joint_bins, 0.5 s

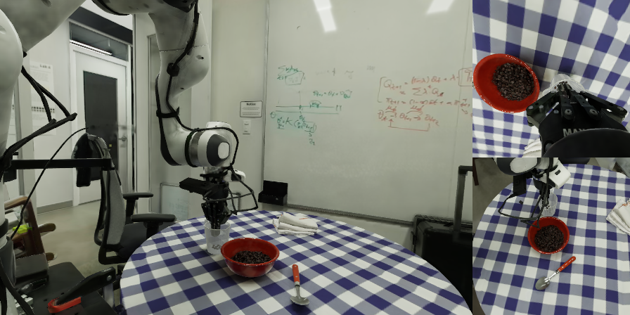R joints 9 36 6 -119 -7 155 24, 554 155 66, -2 1 -100, 6 100 1, 7. Camera 19 -385 374, 76 65 -9, 65 -76 2

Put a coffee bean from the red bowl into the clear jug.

128 128 128 128 128 128 128 0
